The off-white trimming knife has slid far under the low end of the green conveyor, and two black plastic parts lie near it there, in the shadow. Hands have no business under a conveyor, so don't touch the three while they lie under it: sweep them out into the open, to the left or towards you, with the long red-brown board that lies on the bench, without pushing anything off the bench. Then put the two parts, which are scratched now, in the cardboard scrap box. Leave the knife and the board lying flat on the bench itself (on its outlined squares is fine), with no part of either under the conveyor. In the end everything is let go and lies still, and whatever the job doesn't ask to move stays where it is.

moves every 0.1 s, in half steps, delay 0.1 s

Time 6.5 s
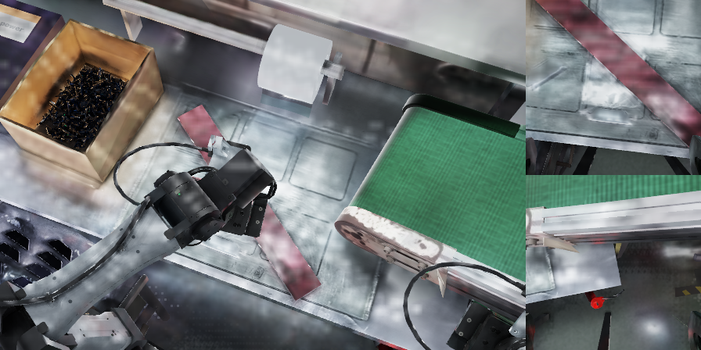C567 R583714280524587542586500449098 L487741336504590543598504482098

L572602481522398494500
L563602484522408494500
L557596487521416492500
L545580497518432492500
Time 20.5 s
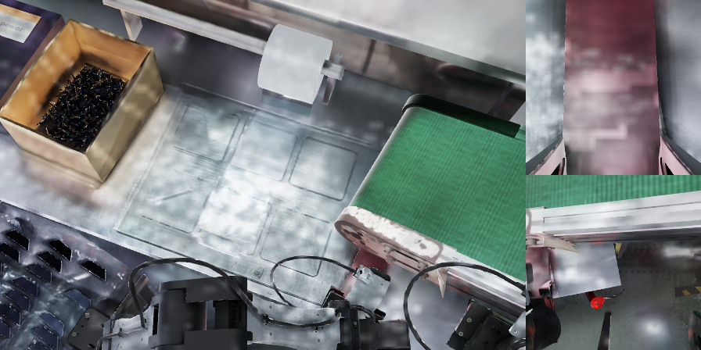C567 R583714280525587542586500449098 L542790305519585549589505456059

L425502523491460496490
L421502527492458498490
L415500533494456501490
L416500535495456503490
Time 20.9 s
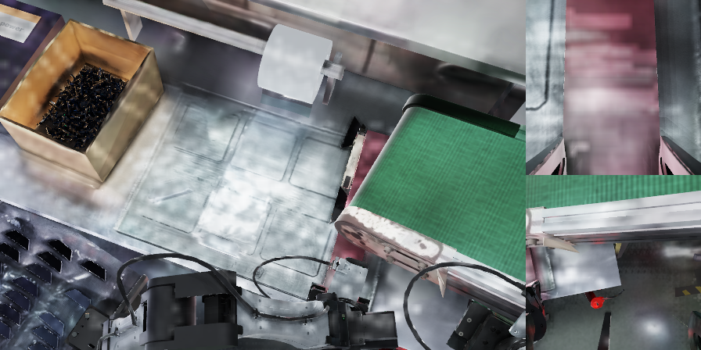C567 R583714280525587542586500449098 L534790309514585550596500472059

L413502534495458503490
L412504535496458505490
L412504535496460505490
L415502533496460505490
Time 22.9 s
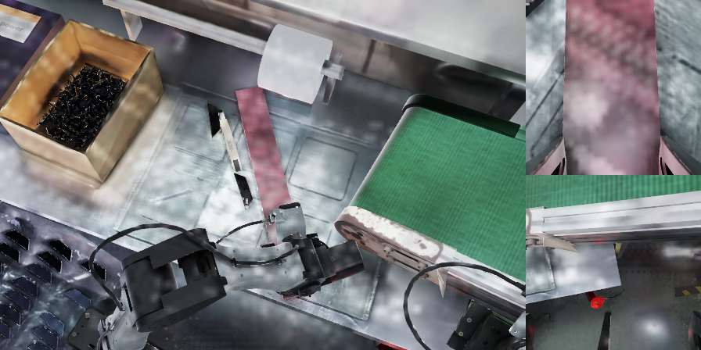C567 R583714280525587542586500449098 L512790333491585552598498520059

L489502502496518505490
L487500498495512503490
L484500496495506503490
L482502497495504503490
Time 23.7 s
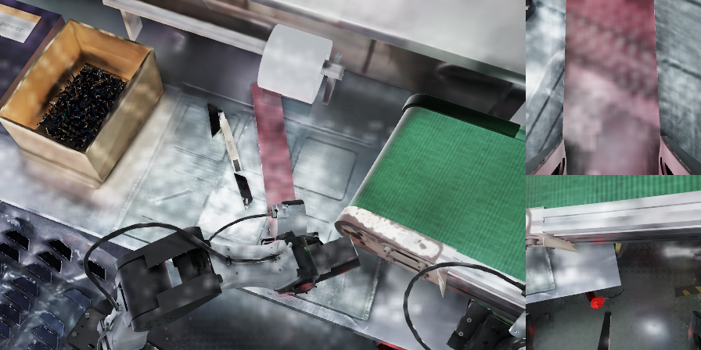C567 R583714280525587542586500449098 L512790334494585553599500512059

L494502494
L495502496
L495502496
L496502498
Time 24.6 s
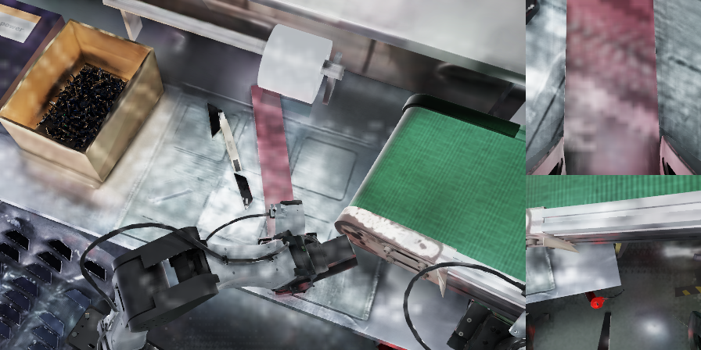C567 R583714280525587542586500449098 L511789334494585552599501511073

L498504497
L498506497
L498506497
L499506498
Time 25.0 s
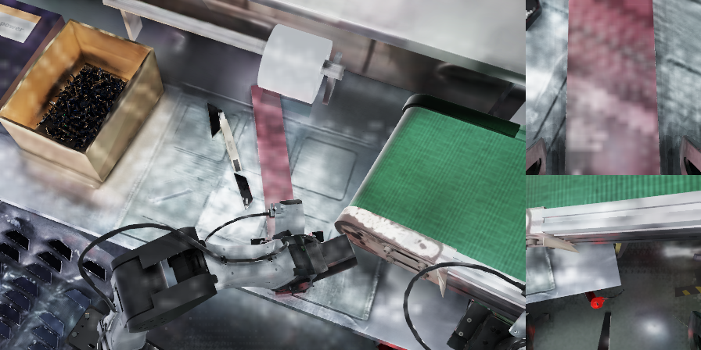C567 R583714280525587542586500449098 L511789334494585552599501511086

L501496497
L501484497
L498462504
L499440510
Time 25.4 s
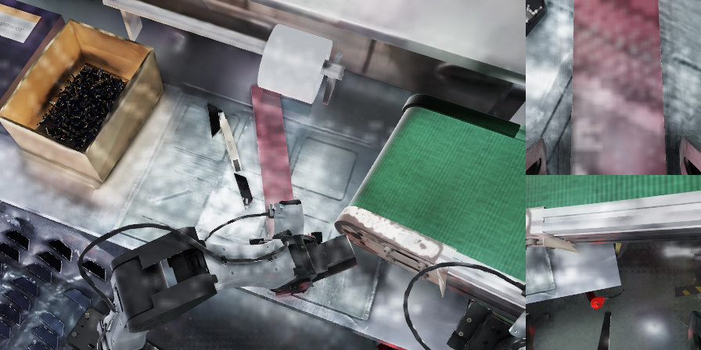C567 R583714280525587542586500449098 L510789333492585551599503511086

L484424532500500496489
L468420549498500497489
L446440571489494497479
L435458584480490498484
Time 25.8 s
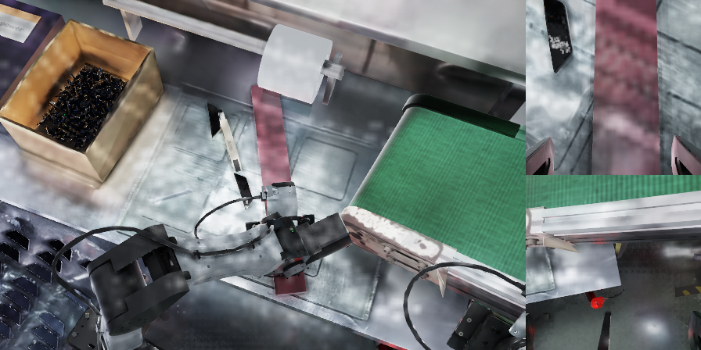C567 R583714280525587542586500449098 L506777340493585552599500514072

L441488581466484494479
L449510571457480490487
L471526545456482488488
L484542523455484489494
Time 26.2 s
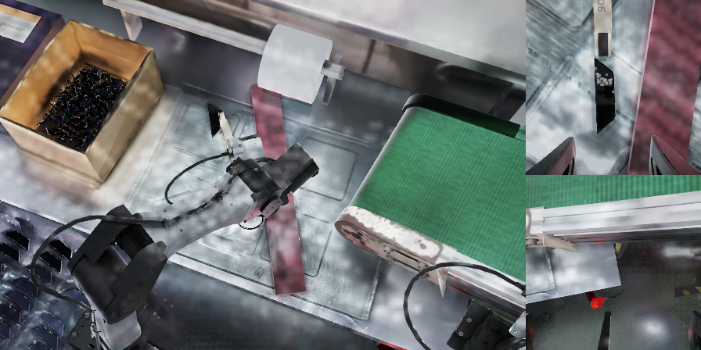C567 R583714280525587542586500449098 L494772357489591541596498529047

L496540498464492493500
L508526486476500495500
L514516485486502496500
L513512490491504496500
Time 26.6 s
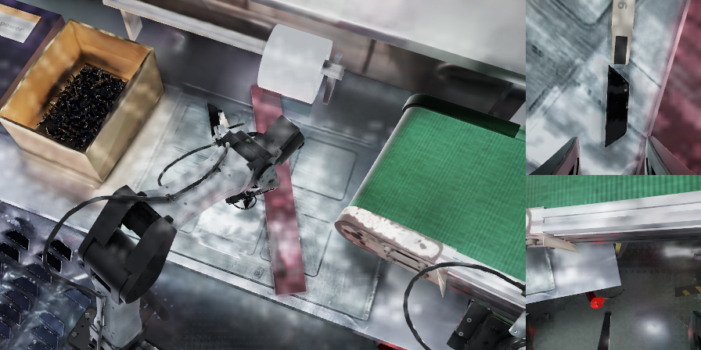C567 R583714280525587542586500449098 L491776359489596526593501536043

L513510495494502497500
L514510496495502496500
L512510497
L506508499
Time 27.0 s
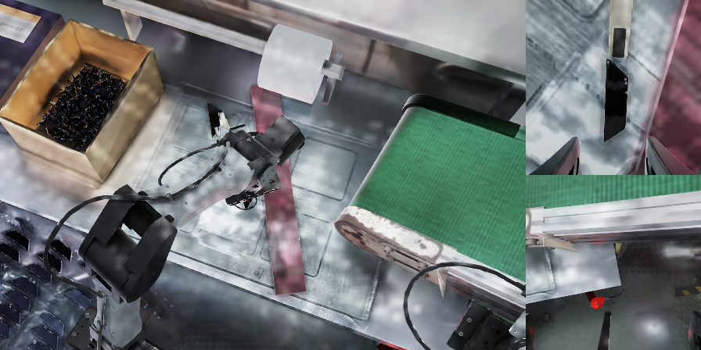C567 R583714280525587542586500449098 L492777358490597524594501535043

L504506500
L504502502
L504500502
L504500502
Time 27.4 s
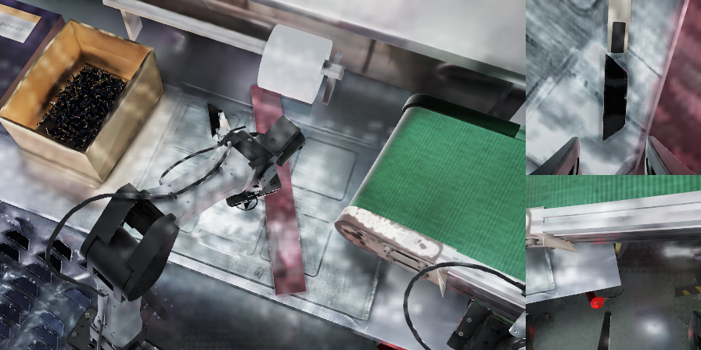C567 R583714280525587542586500449098 L492777358491597523594501535043

hold
hold
hold
hold
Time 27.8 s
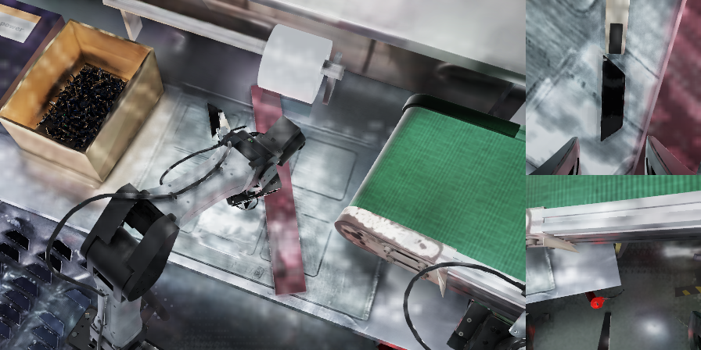C567 R583714280525587542586500449098 L493777358491597523594500535043

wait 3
L496512509499504503500
L494522517499506503500
L491542524501510502500
L491552528500512500500
L489556520500508500500
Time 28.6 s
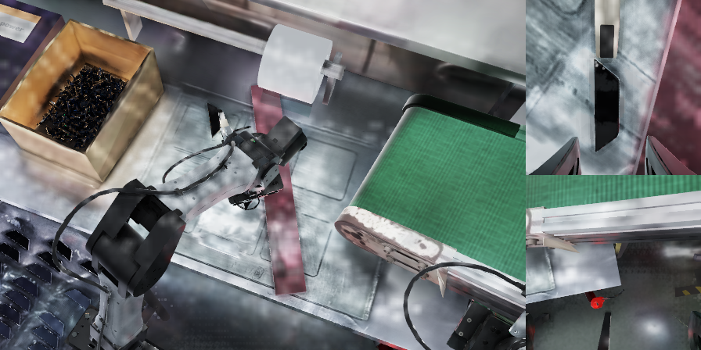C567 R583714280525587542586500449098 L493781360491597524595501531043

L491556512
L495542503
L497530502
L497516502
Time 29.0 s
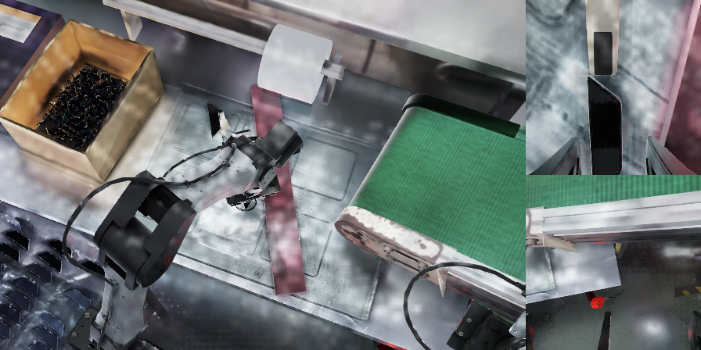C567 R583714280525587542586500449098 L493789362491597524596502529043

L494512501
L492510498
L490510494
L490510494
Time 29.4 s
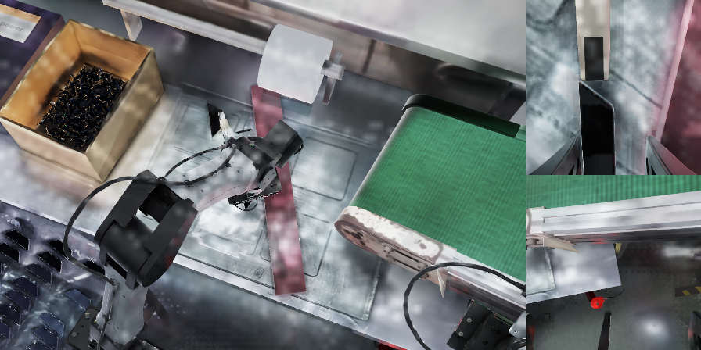C567 R583714280525587542586500449098 L493789363493596525596500528043

L489510493
L490508494
L492506498
L496502500
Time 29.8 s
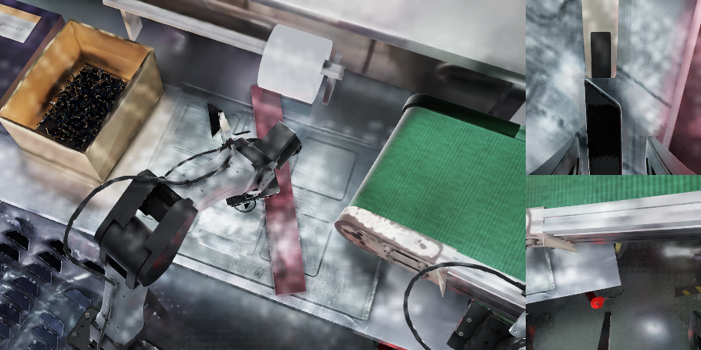C567 R583714280525587542586500449098 L492790362492597524596501529043

hold
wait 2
L500500500500500500494
L500500500500500500494
L500500500500500500488
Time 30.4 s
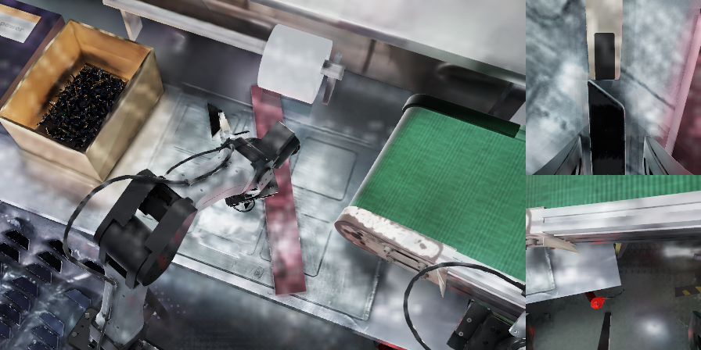C567 R583714280525587542586500449098 L492790362492597524596501529039

L500500500500500500488
L500500500500500500488
L500500500500500500488
L500500500500500500488
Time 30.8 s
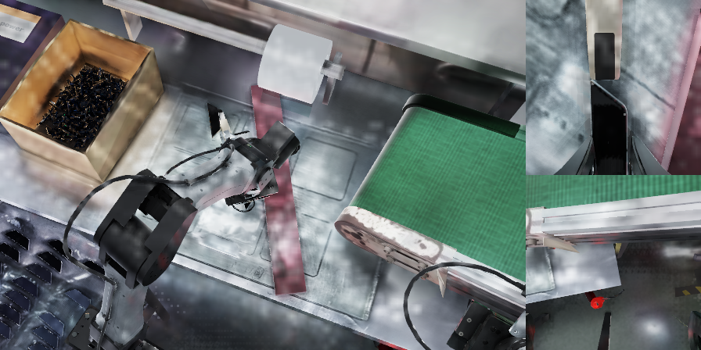C567 R583714280525587542586500449098 L492790362492597524596501529022

L500500500502500499489
L500500500500500500494
L500500500500500500494
L499490498500500500494
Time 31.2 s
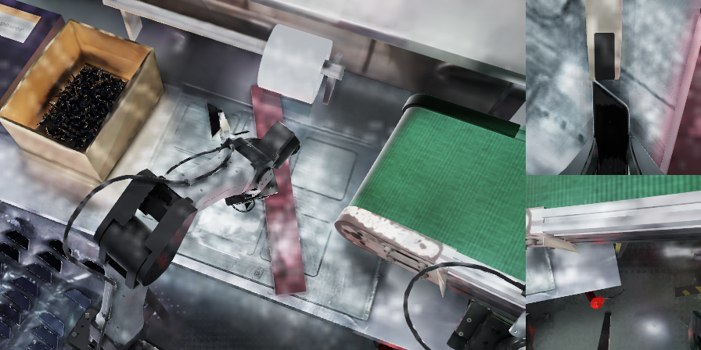C567 R583714280525587542586500449098 L492790362492597524596501529020

L500478500500500500504
L497456502
L493436504500502500500
L471412517502506499500
L454392532504512495500
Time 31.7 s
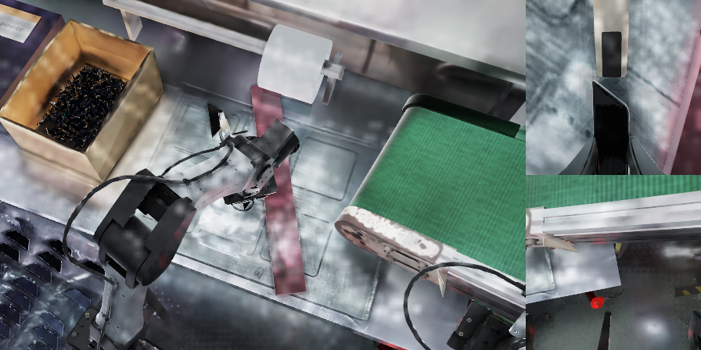C567 R583714280525587542586500449098 L491789362491597522596503528020

L422380550505518497500
L402380559505526497500
L390386562502534499500
L385392560500540500500
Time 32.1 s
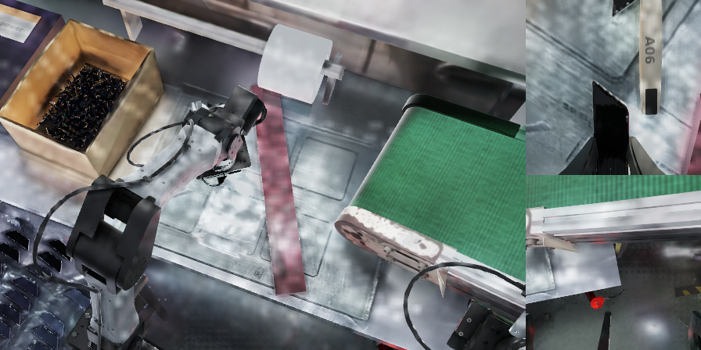C567 R583714280525587542586500449098 L477775371493597523597501524020

L386392559500544500500
L388392558502546499500
L389398555502550499500
L389412555500552500500
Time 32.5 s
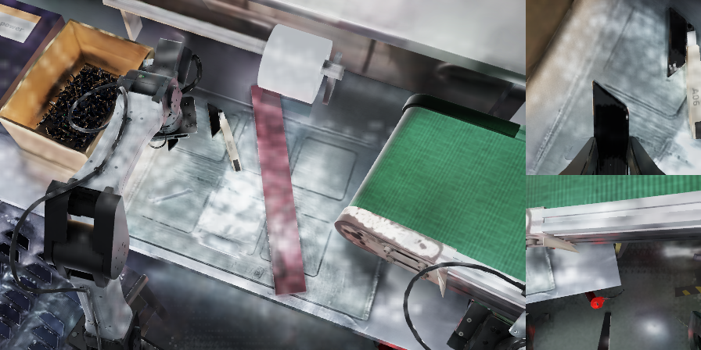C567 R583714280525587542586500449098 L455760383497597525599500511020

L387446556496556500500
L385472557493560500500
L384494556493566500500
L387502556495570499500
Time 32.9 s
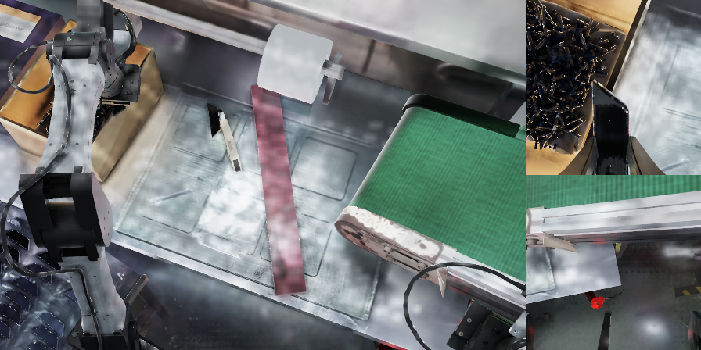C567 R583714280525587542586500449098 L432752395501597525600502491020

L404520549496566498500
L423536543496560498500
L456560523495546496500
L479570515497534495500
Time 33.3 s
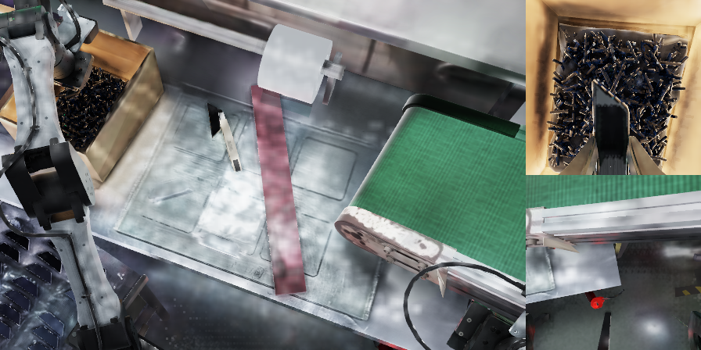C567 R583714280525587542586500449098 L412758405506597523594502467020

L499566505501522495500
L505558513507514496500
L508536521510510497500
L504506528516506500500
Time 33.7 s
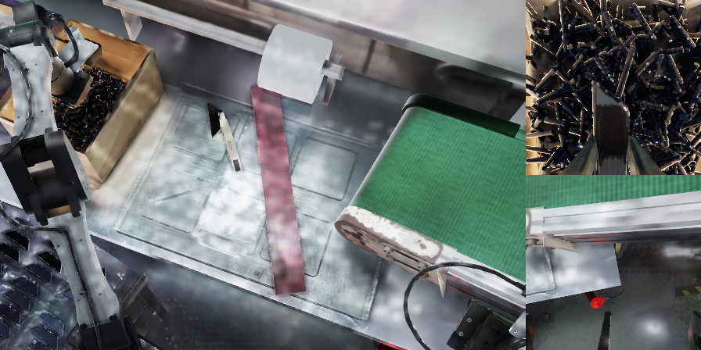C567 R583714280525587542586500449098 L410772403510598514590497457020

L504488528516504500500
L507486519512502497500
L506486518511502498500
L505484516511502498500
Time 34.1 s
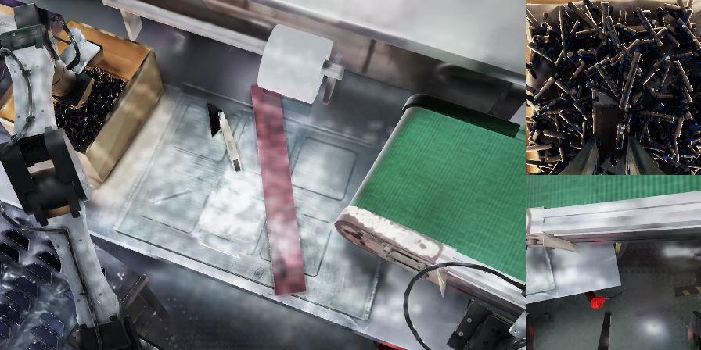C567 R583714280525587542586500449098 L410774404510598517590498456020

L506486515511502498500
L506484515508502498500
L505484513508502498500
L504486511506502499500
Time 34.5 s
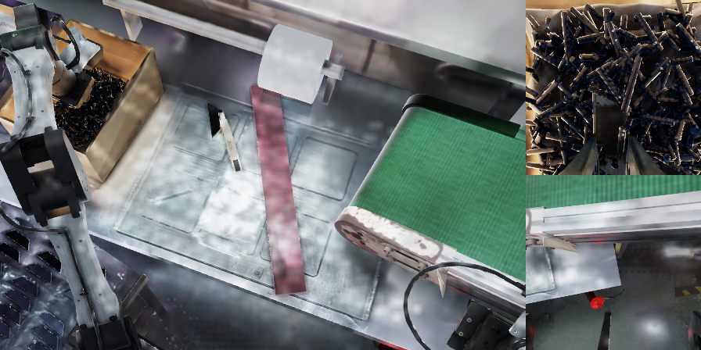C567 R583714280525587542586500449098 L410774405511598518589499455020

L505486509
L502488503
L501488502
L500490500
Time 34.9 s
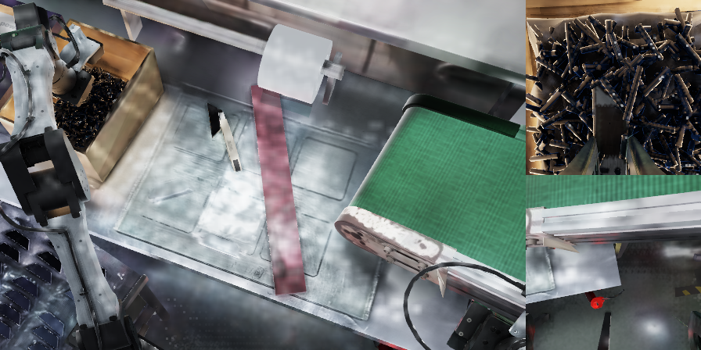C567 R583714280525587542586500449098 L410773406511597520589499455020

L502492499
L500496496
L500496496
L499496498
L501496497
hold
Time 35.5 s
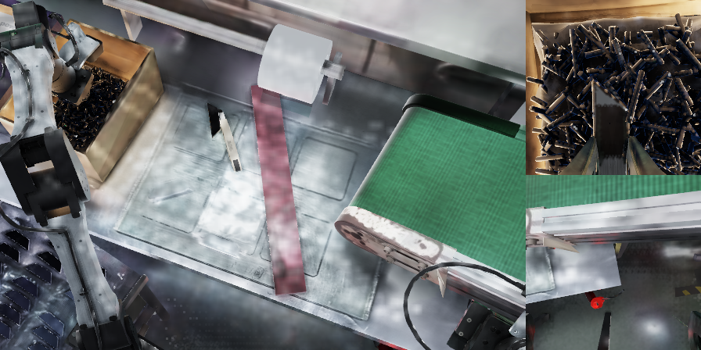C567 R583714280525587542586500449098 L410772407511597521589500455020

hold
hold
L501500497500498500514
L499498498500498500512
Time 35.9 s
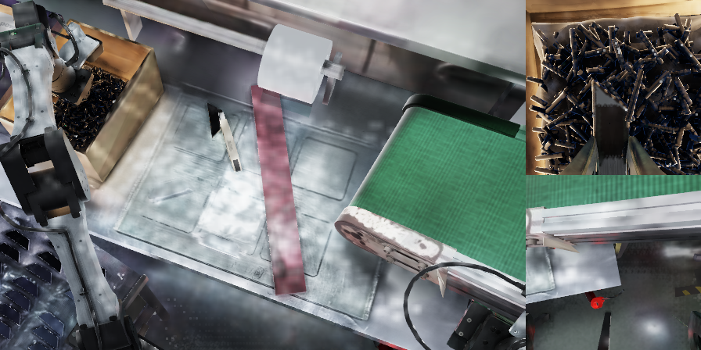C567 R583714280525587542586500449098 L410772407511597521589499455022

L499500498500498500508
hold
hold
hold
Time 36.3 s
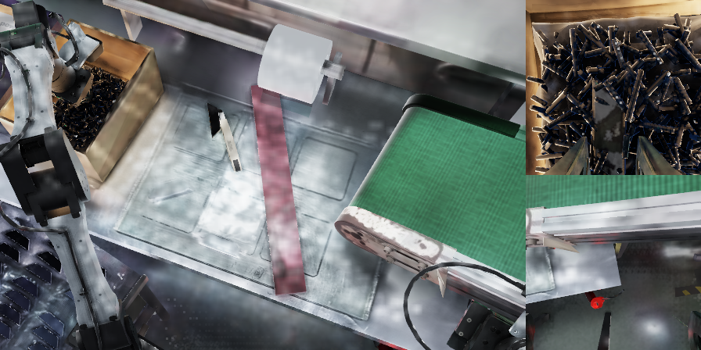C567 R583714280525587542586500449098 L410772407511597521589500455032

L500478500
L500456500
L507420500500502500500
L515400498500504500500
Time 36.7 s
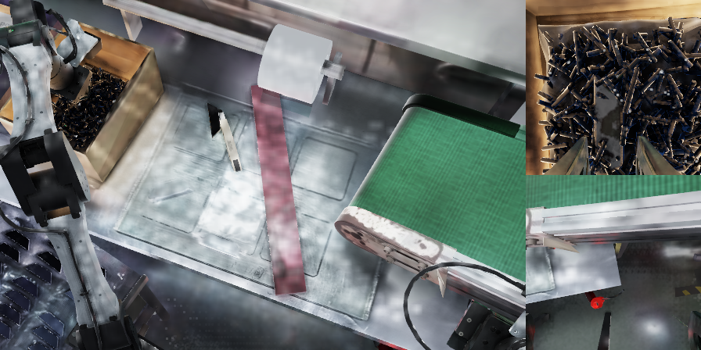C567 R583714280525587542586500449098 L410766407511597523589501455032

L551420484492514498508
L585462471482522497508
L634516459471534494514
L659544456469544495510
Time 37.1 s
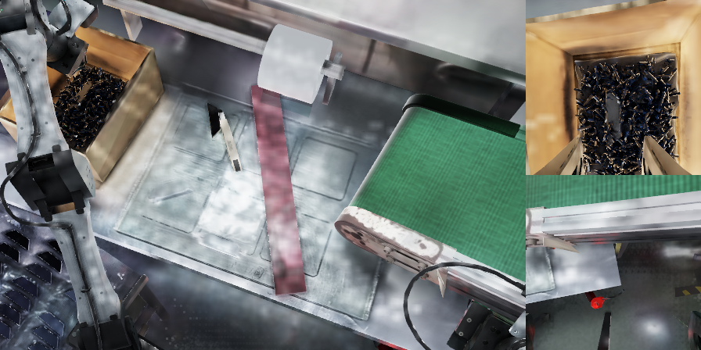C567 R583714280525587542586500449098 L416744409510594532586508450042

L668554458474552499517
L663530470491556501512
L651524486504566500522
L642540498510574497516
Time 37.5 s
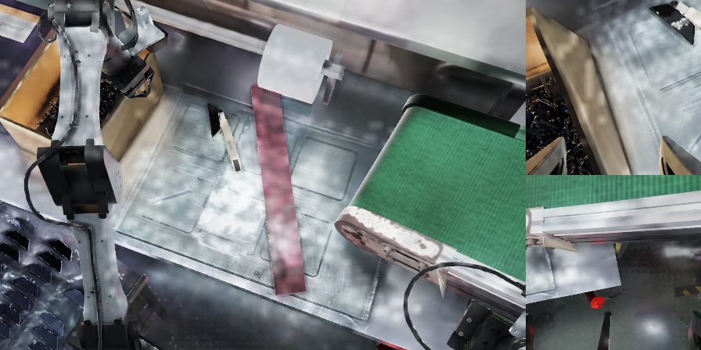C567 R583714280525587542586500449098 L444753400517598511569497428064

L627576503508580498523
L618604503505582497515
L594612506505572497515
L573614511505560497508
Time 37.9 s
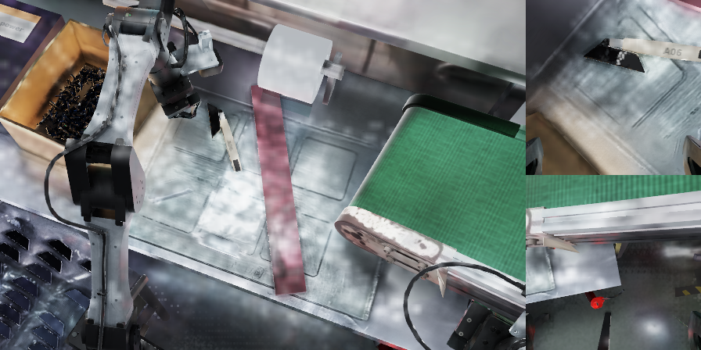C567 R583714280525587542586500449098 L465761398521598506537498407092

L543610514502538496500
L524604514499524498500
L511580515499512498500
L507556512497508499500
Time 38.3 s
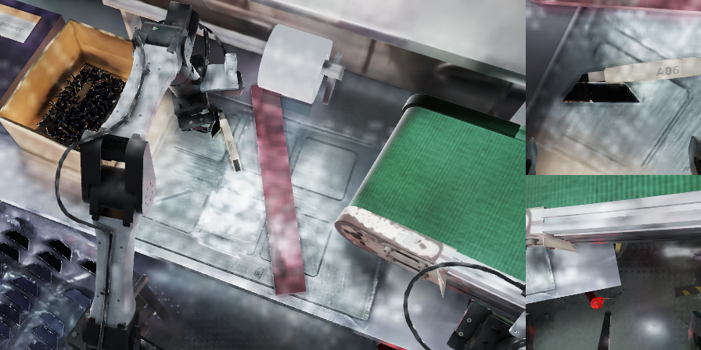C567 R583714280525587542586500449098 L472772398522597505518500402097

L505544509496504498500
L505542504495504499500
L505542501493504500500
L506542499493504500500
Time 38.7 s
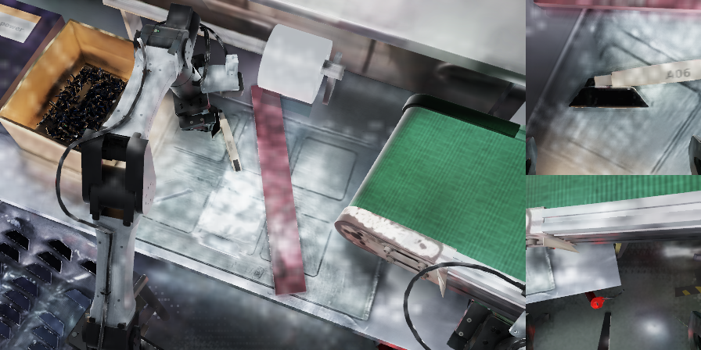C567 R583714280525587542586500449098 L472774399523597506517503401097

L503538498493502500500
L502522499
L502508499
hold
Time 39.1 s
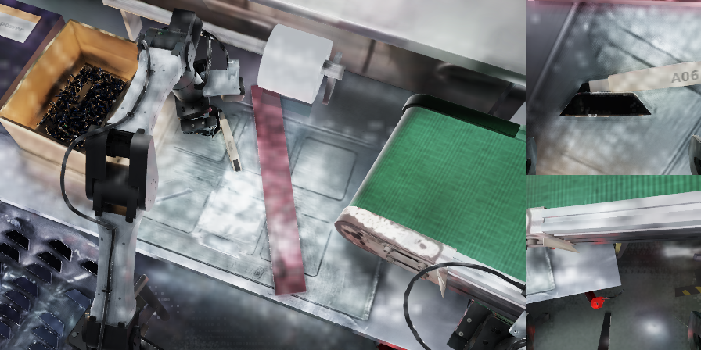C567 R583714280525587542586500449098 L473779399523597503516500401097

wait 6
L502510503
L504520507
L506538510
L505552513498498501500
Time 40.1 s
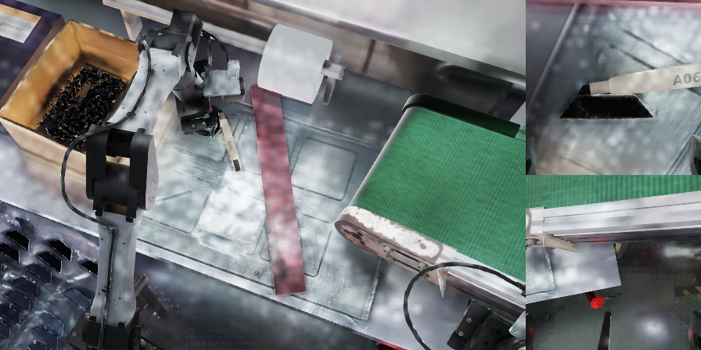C567 R583714280525587542586500449098 L473780400523597503516500401097

L503552510
L504546507
L503532505
L503520510
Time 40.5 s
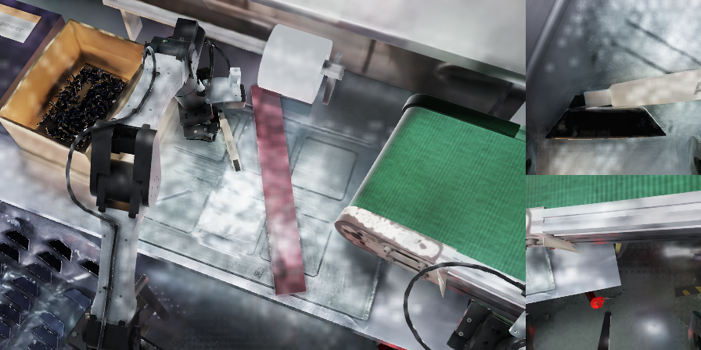C567 R583714280525587542586500449098 L473788400523597501516498401097

L503512510
L503508505
L504506502
L503504501
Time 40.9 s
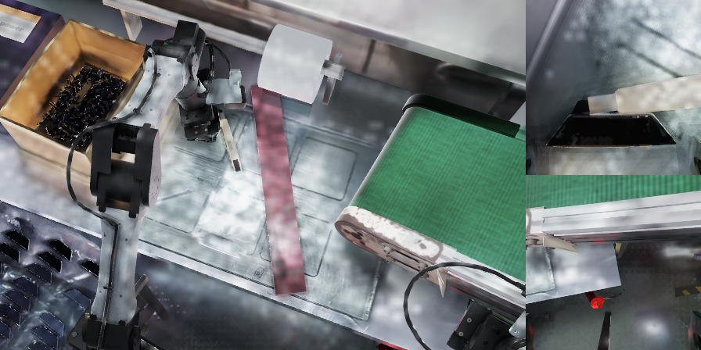C567 R583714280525587542586500449098 L473789401523597503516499401097

hold
hold
hold
hold
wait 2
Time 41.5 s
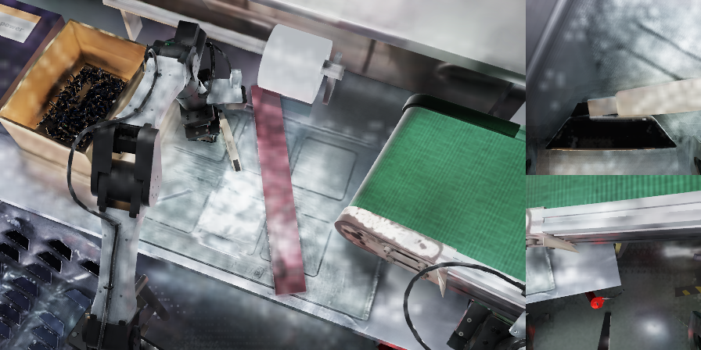C567 R583714280525587542586500449098 L474790401523597503516499401097

hold
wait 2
L498500501500500500495
L498500501500500500495
L498498501500500500490
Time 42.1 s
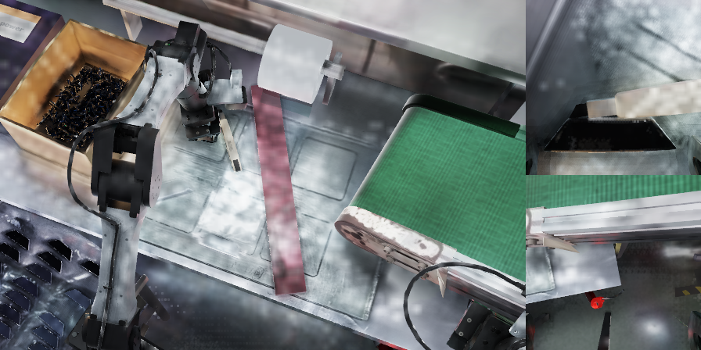C567 R583714280525587542586500449098 L474790401523597503516499401095

L498498501500500500490
L498498501500500500490
L499498503500500500490
L499498503502500499490
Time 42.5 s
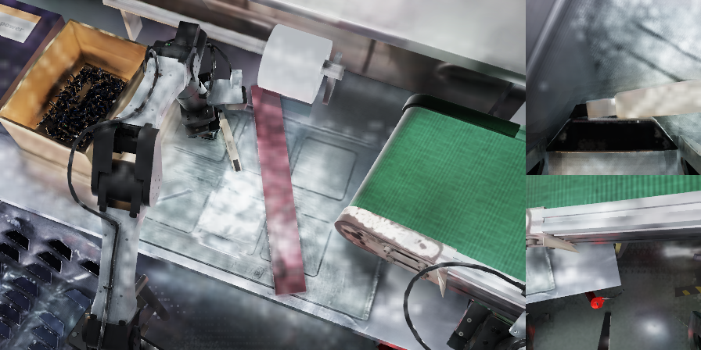C567 R583714280525587542586500449098 L474790401523597503516499401082

L499498503502500499490
L498498501500500500495
L500498500500500500495
L500488500500500500495
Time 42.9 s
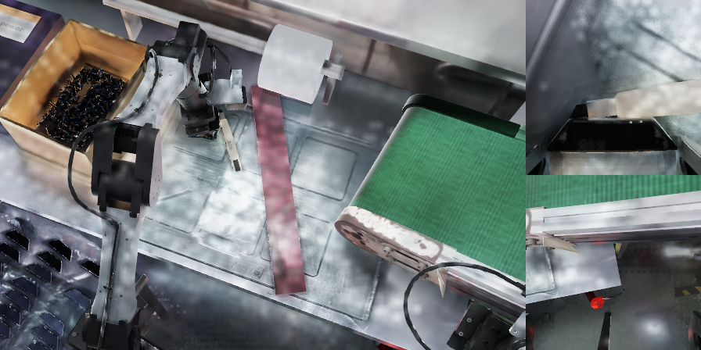C567 R583714280525587542586500449098 L474790401523597503516499401081

L500478500500500500505
L498456501
L497442499
L487422494499494498500
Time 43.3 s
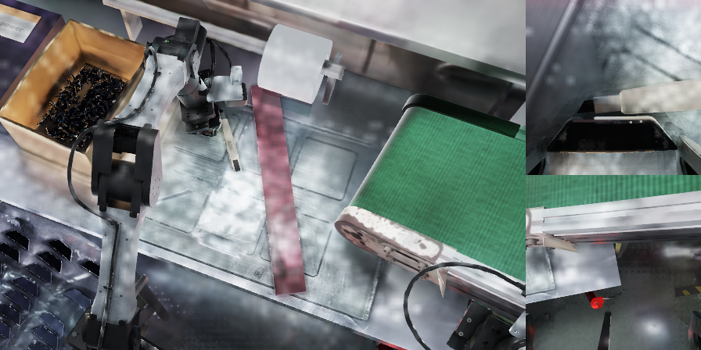C567 R583714280525587542586500449098 L474787402523597504516500401081

L475410489497488499500
L453392483496476498500
L433362488500464496500
L416342487503456494500
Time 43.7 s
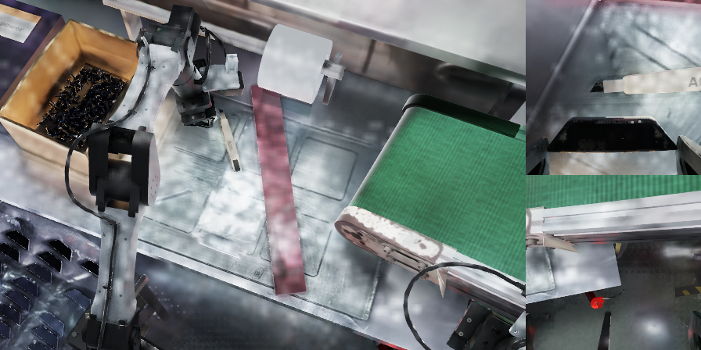C567 R583714280525587542586500449098 L471778403523597504522498402081

L409330486505452493500
L401346481505452493500
L396370477502454492500
L383414471497458495500
